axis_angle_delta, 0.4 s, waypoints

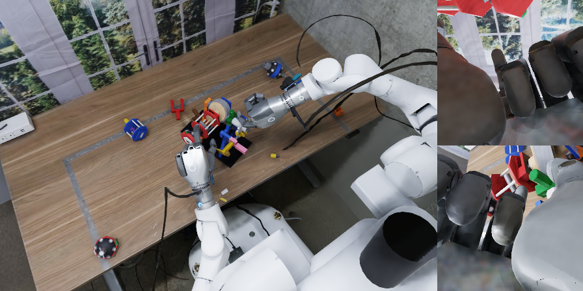R 450 -105 272, 90 22 -37, 27 -96 7, 30, tips -59 -134 236, -57 -173 236, -24 -130 145, -1 -129 144, 15 -131 138. L 446 48 244, 76 -52 -38, 61 39 69, 58, tips -63 134 223, -63 205 223, -26 152 124, -7 162 127, 13 158 114. Camera -15 290 1093, 42 -27 -87, -54 -84 0

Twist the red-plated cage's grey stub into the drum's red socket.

right position: 0.0 0.0 0.0; rotation: -0.50 0.58 -0.64 0.1; gripper: 3.2; thumb: 0.0 0.0 0.0; index: 0.0 0.1 0.0; ring: 0.0 0.0 0.0; little: 0.0 0.0 0.0
left position: 0.5 1.5 0.2; rotation: -0.79 0.54 -0.29 16.9; gripper: 7.8; thumb: -0.3 -0.8 0.0; index: -0.4 0.9 -0.1
